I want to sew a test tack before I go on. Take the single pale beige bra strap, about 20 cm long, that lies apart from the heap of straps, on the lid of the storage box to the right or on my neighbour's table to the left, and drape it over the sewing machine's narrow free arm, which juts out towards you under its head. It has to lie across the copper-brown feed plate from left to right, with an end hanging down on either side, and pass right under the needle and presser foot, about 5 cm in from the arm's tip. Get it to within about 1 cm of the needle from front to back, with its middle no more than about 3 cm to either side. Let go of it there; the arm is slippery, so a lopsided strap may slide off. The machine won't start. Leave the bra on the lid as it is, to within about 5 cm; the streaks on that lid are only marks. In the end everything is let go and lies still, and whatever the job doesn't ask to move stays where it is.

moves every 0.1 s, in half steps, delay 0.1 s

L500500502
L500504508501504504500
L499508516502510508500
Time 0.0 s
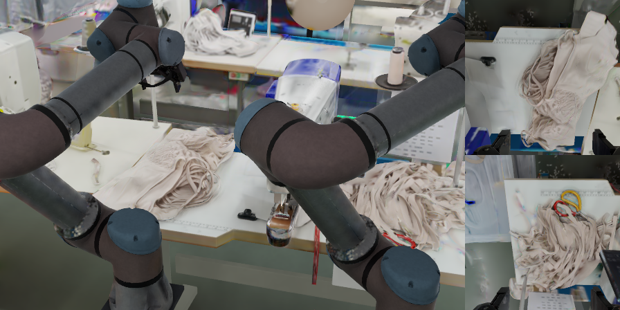C526 R635630570514588546404501526088 L458633616511588545403500525087

L500514529503518512500
L499522541501526516500
L497530554503532522500
L494538565502538526500
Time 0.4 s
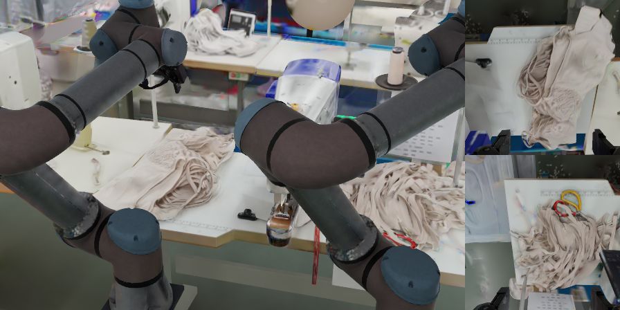C526 R635630570514588546404501526088 L458635619510588546405495531087

L491544573502544530500
L487552581503550532500
L482558586502554536500
L476564589502558538500
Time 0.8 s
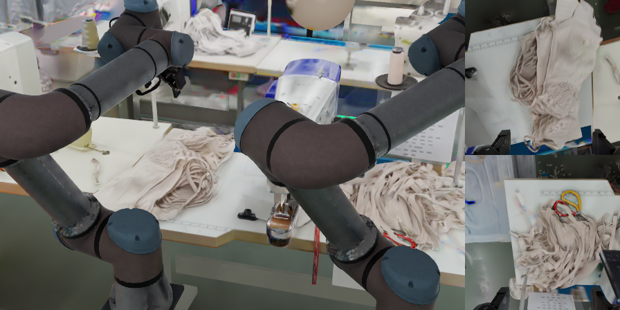C526 R635630570514588546404501526088 L457639627508589545413484547087

L471570592500560539500
L465576594500562539500
L461580592498562539500
L456584589498562539500
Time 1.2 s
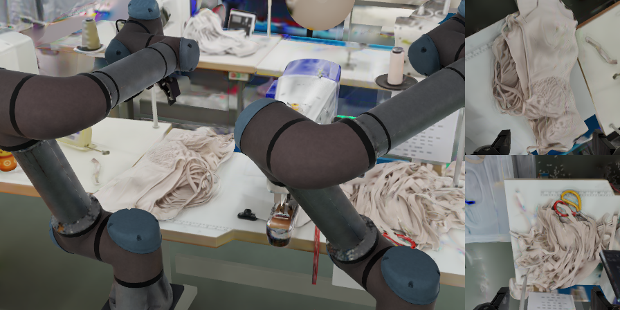C526 R635630570514588546404501526088 L454646637504590544428472564087

L453586584496562540500
L449586578496560538500
L448586573495558536500
L448582564497554531500
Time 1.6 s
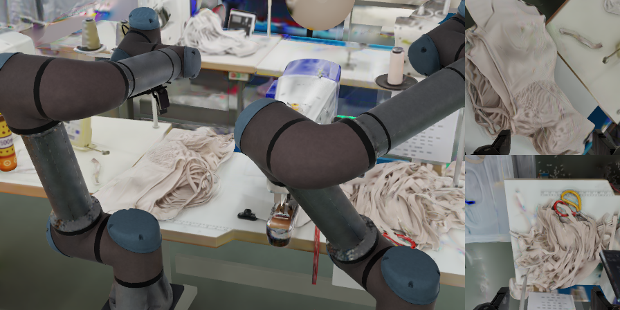C526 R635630570514588546404501526088 L448657649500591542456462582087

L449576558496550529500
L453570549495544526500
L459560539496538521500
L466550532496530517500
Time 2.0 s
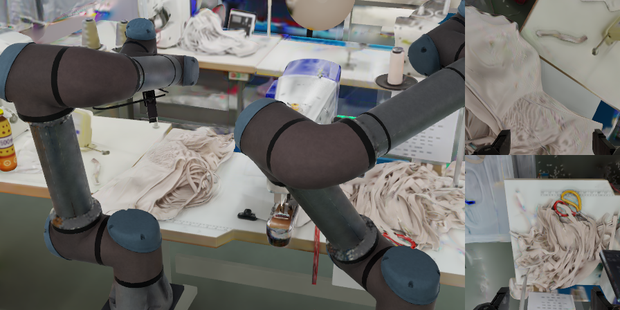C526 R635630570514588546404501526088 L442666656498591541479460589087

L476536522497522513500
L485524514498514509500
L491514508499508504500
L495508503
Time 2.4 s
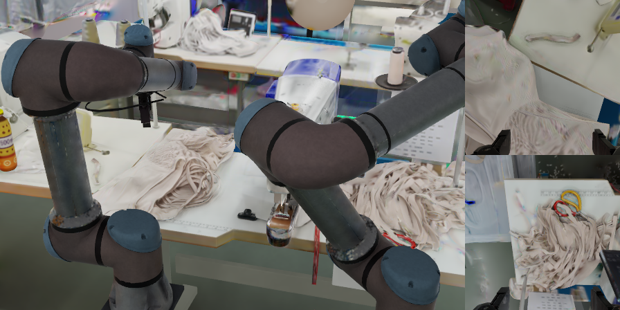C526 R635630570514588546404501526088 L439671659497592540491460591087

L497504503
hold
hold
L498504500
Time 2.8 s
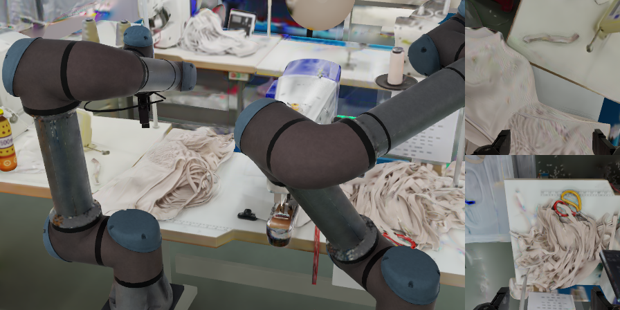C526 R635630570514588546404501526088 L438672659496592540493460591087

L495508503500504502500
L488518509499510506500
L479530517498518511500
L470542523497526515500
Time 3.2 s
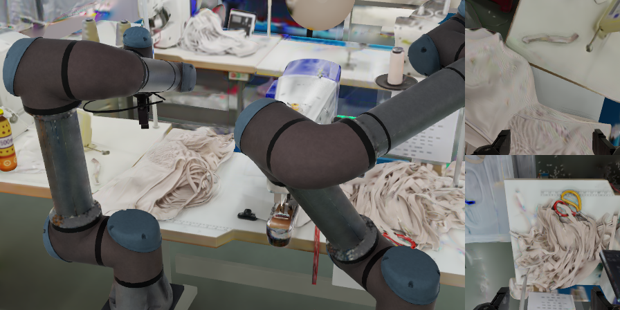C526 R635630570514588546404501526088 L438673660496592540495460591087

L459556529496534519500
L450568533494540522500
L442578535493546524500
L434588537491552526500
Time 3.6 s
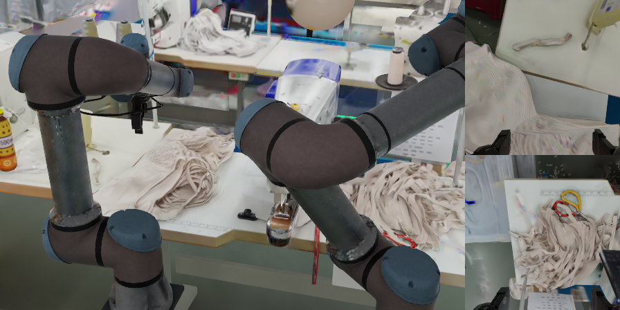C526 R635630570514588546404501526088 L434678663495592539507461592087

L426598535492556528500
L419606534490560531500
L412612529490562531500
L407616526488564531500
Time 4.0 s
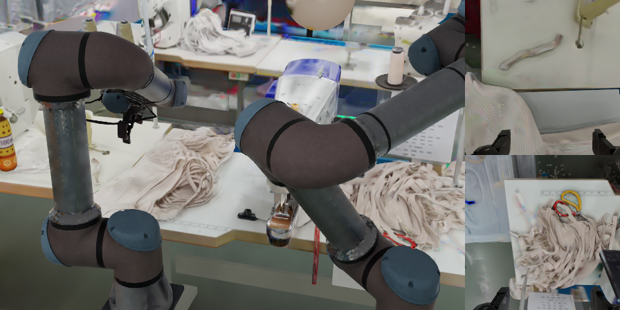C526 R635630570514588546404501526088 L425691668493593537535467588087

L406620520488564531500
L405620514488564531500
L406620508488564531500
L407616504488562529500
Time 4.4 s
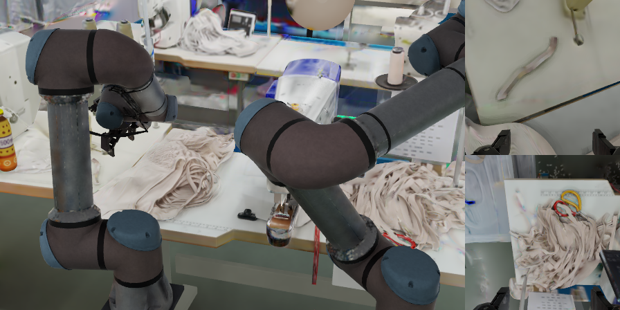C526 R635630570514588546404501526088 L413705670490593535561478576087

L412612499487560527500
L417606493487556525500
L424598490489550523500
L432586488490546519500
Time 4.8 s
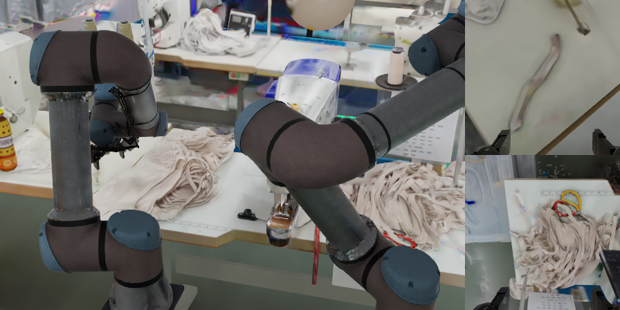C526 R635630570514588546404501526088 L402719670488594533580490559087

L442574488491538516500
L455558489492530512500
L468542493494522510500
L481526496497514505500
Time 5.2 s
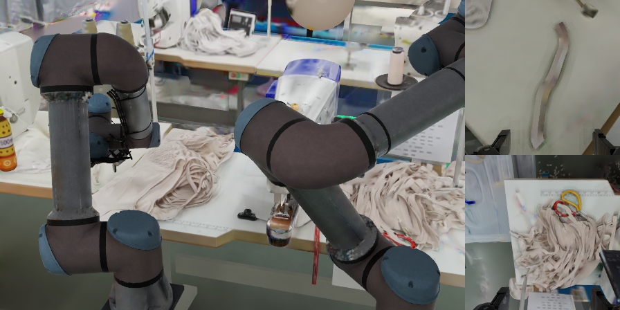C526 R635630570514588546404501526088 L395728669486594532589498545087

L489514498498508502500
L494506499
L498502500
hold
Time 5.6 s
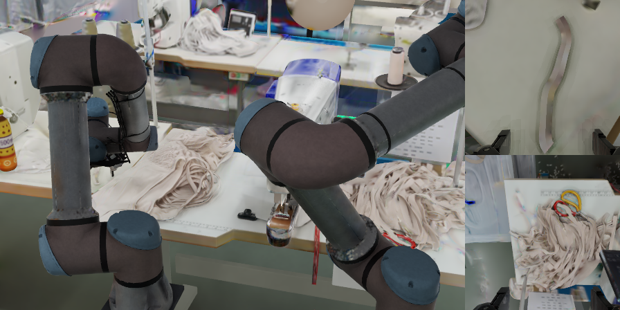C526 R635630570514588546404501526088 L393731669486594531591500541087

hold
hold
L498502500500500500460
L498504500500500500460
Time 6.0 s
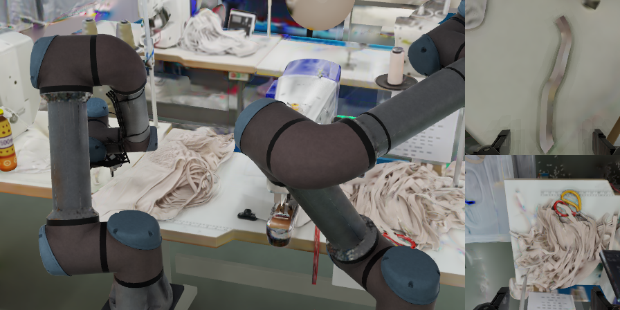C526 R635630570514588546404501526088 L393731669487594531592500540087

L496504501500500500460
L496506501
L496506501500498500460
L497506503500498500475
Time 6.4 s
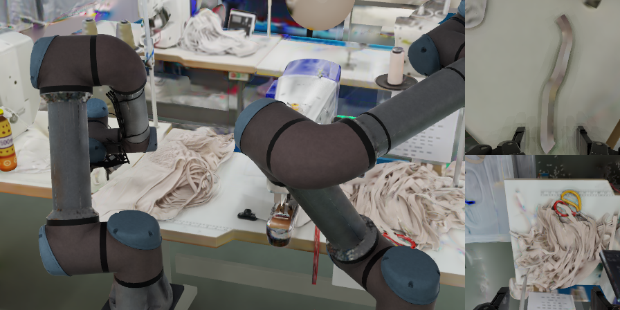C526 R635630570514588546404501526088 L393731668487594531592500540058

L497506503500498500486
L497504503500498500485
L496504501
L496504501
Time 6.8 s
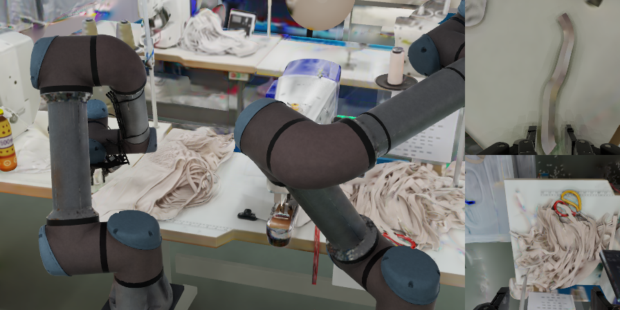C526 R635630570514588546404501526088 L392732669487594531591500541033

L498504500
L498506500
L498506502
L500508500
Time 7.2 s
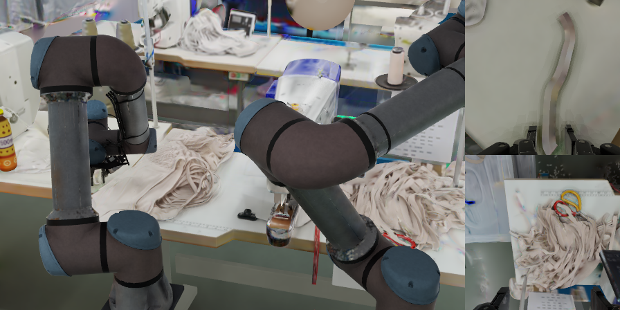C526 R635630570514588546404501526088 L392733669486594531591500541033

L500508500
L500508500
L500508500
L500510500
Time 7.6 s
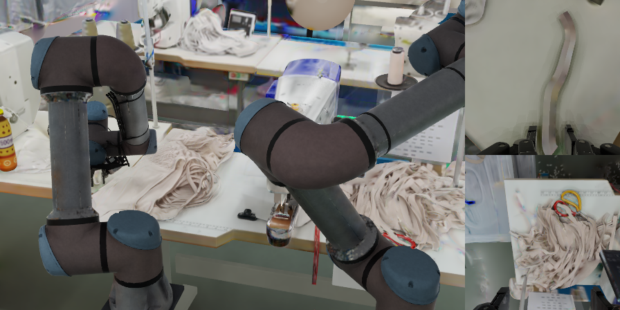C526 R635630570514588546404501526088 L392734669486594531591500541033

L500500500
hold
L500498498
L500496498
L502494498
L500492500
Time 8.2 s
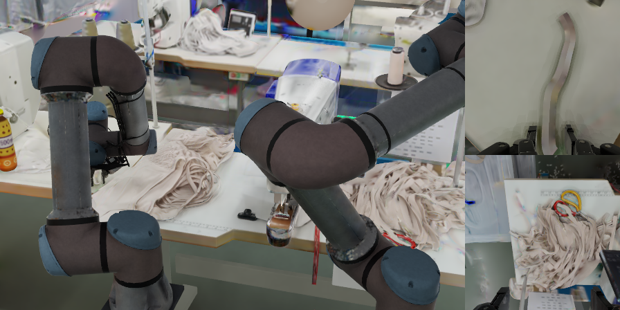C526 R635630570514588546404501526088 L392734669486594531591500541033

L500490502
L501490504
L501490504
L500492502
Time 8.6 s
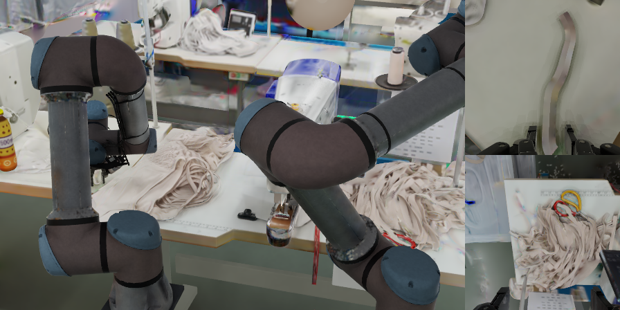C526 R635630570514588546404501526088 L392733669486594531591500541033

L500492502
L500494502
L500496502
hold
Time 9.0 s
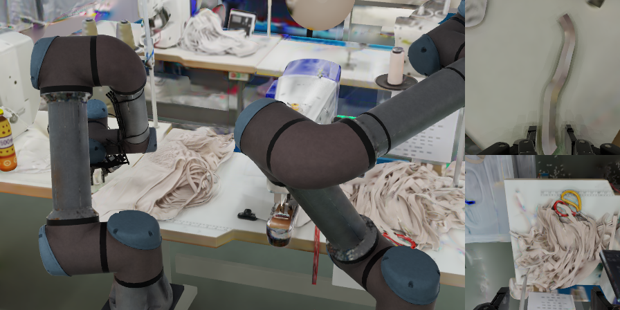C526 R635630570514588546404501526088 L392732669486594531591500541033

hold
hold
hold
L500500500502500500467
L500500500502500500467
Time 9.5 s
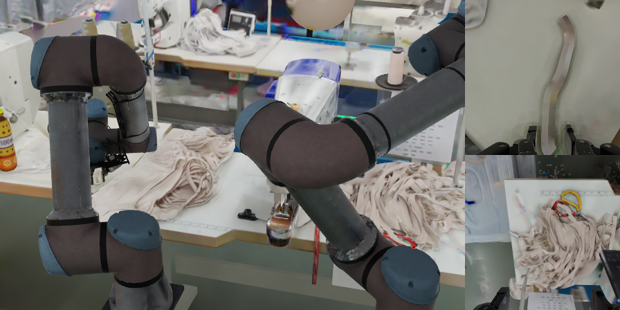C526 R635630570514588546404501526088 L392732669486594531591500541033

L500500500502500500467
hold
L499502496500500500480
L500502498500500500485
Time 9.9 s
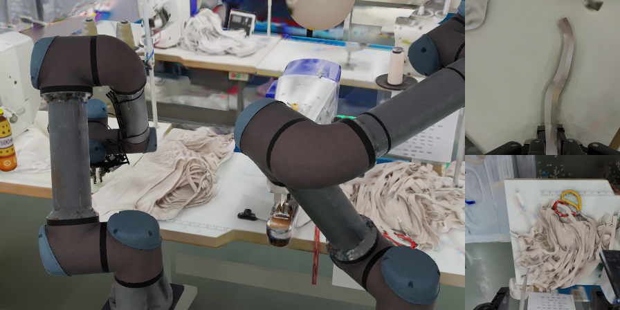C526 R635630570514588546404501526088 L392732670486594532591499541014

L498456509498500500485
L496412521498500500485
L495368534
L495338542
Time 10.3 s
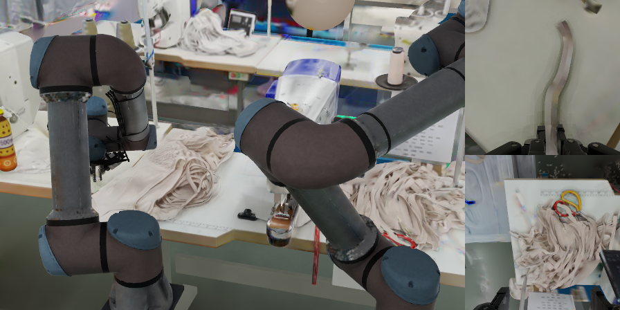C526 R635630570514588546404501526088 L392728670486594531591500541014

L499322535
L499358525
L504354518
L516356499502510500490
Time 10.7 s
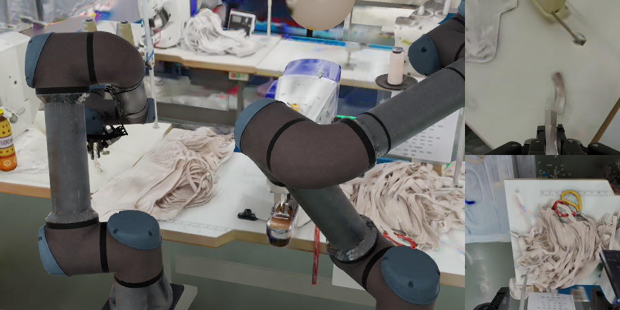C526 R635630570514588546404501526088 L392709674486594531591500541014

L527348482502520498490
L543350454503534495490
L557356430505546493490
L568366408505554493490
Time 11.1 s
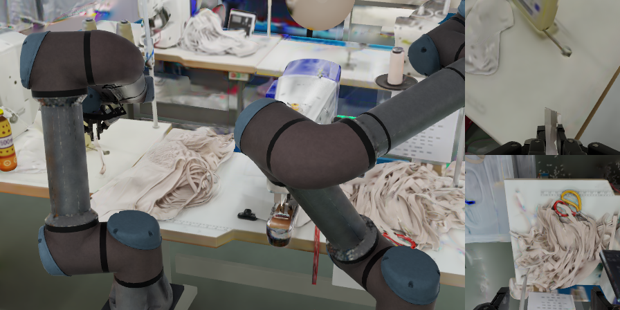C526 R635630570514588546404501526088 L395692672490594532594499535014

L574376388505558493490
L560410409503546495490
L561414403503548493490
L564416398503548493490
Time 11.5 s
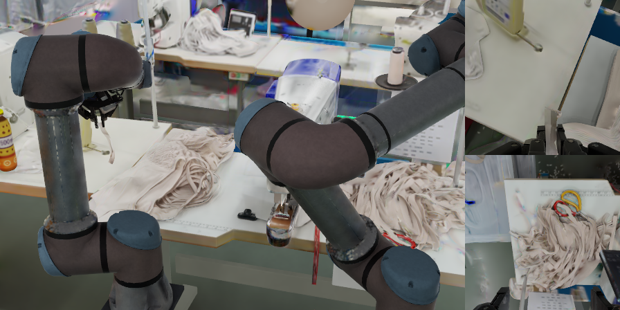C526 R635630570514588546404501526088 L403677661500594535599495513014

L572408386503554493490
L577400375503558493490
L582396370505560493490
L564420398503546493490
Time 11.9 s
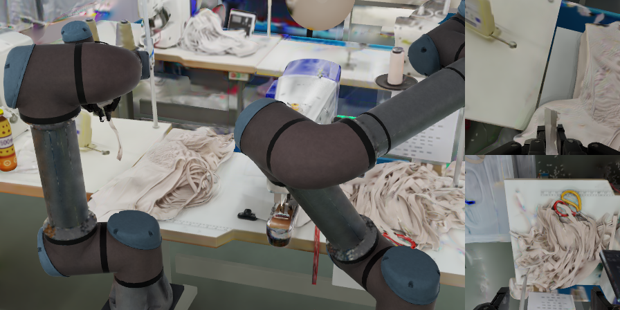C526 R635630570514588546404501526088 L411666648510593535599492491014

L564418396503546493490
L546442427501532496490
L532460448502522498490
L518474471502514498490
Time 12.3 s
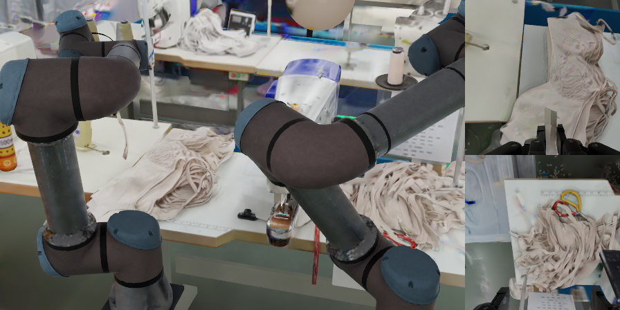C526 R635630570514588546404501526088 L418657636519592533596490473014

L509484486502506500490
L505492495
L502494498
hold
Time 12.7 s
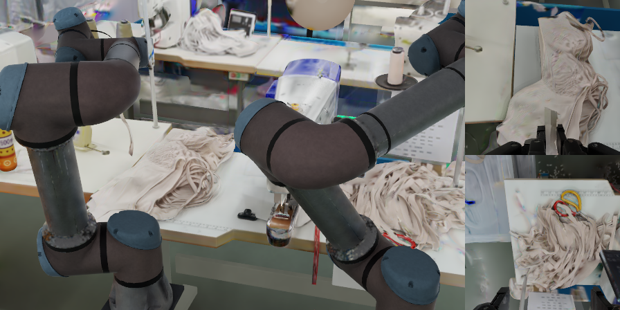C526 R635630570514588546404501526088 L420655633521592533595490469014

hold
hold
hold
L510502500500504500490
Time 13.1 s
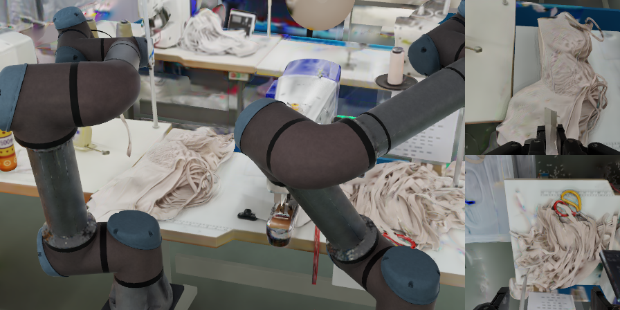C526 R635630570514588546404501526088 L420655633521592533594490469014

L540508497500514500490
L588518489500532498490
L644530475501550496490
L697544453503570495490
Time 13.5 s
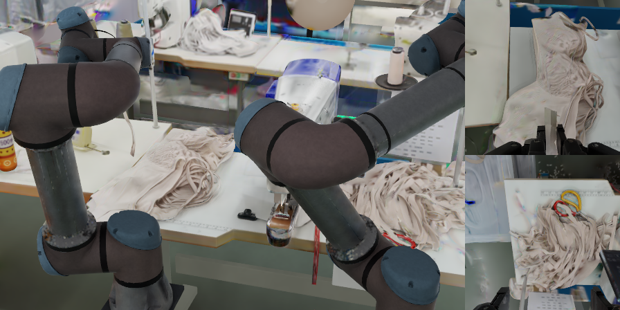C526 R635630570514588546404501526088 L425655633523592532593490463014

L740554428505590493490
L695546435503574495490
L714552409505584493490
L725560378504596491490
